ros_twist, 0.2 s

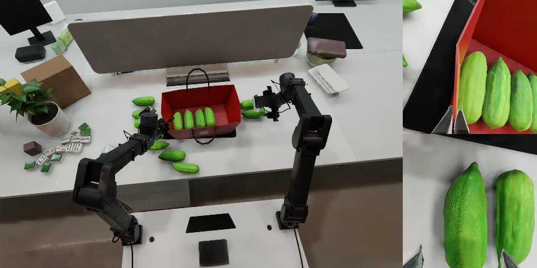R 502 -309 78, 26 38 -89, 96 1 29, 62. L 443 165 109, 72 -24 -65, 20 -83 53, 3. Camera -99 29 918, 50 -3 -86, -9 -100 -2

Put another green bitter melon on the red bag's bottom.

right_twist: {linear: {x: 0.029, y: 0.021, z: -0.091}, angular: {x: 0.00, y: 0.00, z: 0.00}}
right_gripper: {position: 0.063}
left_twist: {linear: {x: 0.000, y: 0.000, z: 0.000}, angular: {x: 0.00, y: 0.00, z: 0.00}}
left_gripper: {position: 0.000}
